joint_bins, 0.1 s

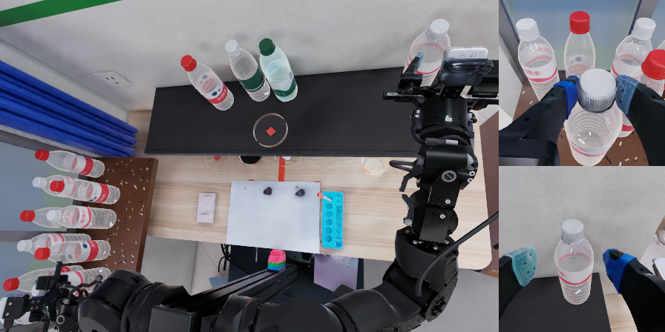R joints 29 45 8 91 42 -1 -47, 442 -350 412, 96 -12 -24, -12 -99 0, 56. L joints 51 -2 -83 123 -48 30 33, -47 524 341, 6 96 -28, 100 -5 2, 30. Camera 151 -212 897, 20 34 -92, 8 -94 -33

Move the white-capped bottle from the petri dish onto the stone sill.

128 128 128 128 128 128 128 154 124 117 131 117 133 135 128 0
